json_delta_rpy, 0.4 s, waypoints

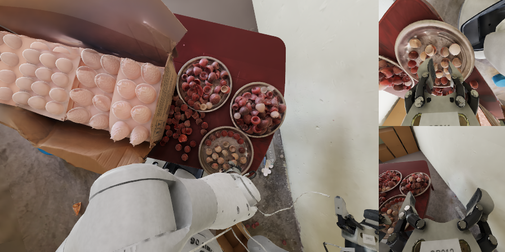R 456 -350 297, 92 25 -29, 25 -97 -2, 126. L 297 -69 72, 6 -16 -99, -94 32 -11, 32. Camera 389 200 704, -3 -2 -100, 53 -85 0

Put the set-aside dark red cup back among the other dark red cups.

{"left": {"position": {"x": 5.4, "y": 155.6, "z": -11.5}, "rotation": {"roll": 17.2, "pitch": -5.8, "yaw": -6.0}}}
